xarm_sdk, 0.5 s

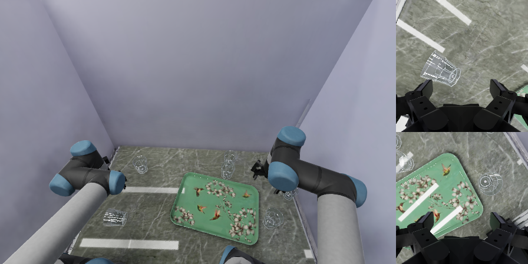R 327 -298 301, -3 1 -100, -65 -76 1, 85. L 318 375 179, -12 -15 -98, 60 -80 5, 85. Camera -56 -27 980, 71 2 -71, 5 -100 1
right.set_servo_cartesian([326.7, -298.4, 301.3, 179.6, 1.6, -40.8])
right.set_gripper_position(850)
left.set_servo_cartesian([317.8, 375.2, 179.0, 177.0, 10.5, 36.1])
left.set_gripper_position(850)

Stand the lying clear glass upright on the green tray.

right.set_servo_cartesian([326.6, -298.4, 301.2, 179.6, 1.6, -40.8])
left.set_servo_cartesian([282.4, 404.6, 116.9, 184.5, 16.5, 74.3])
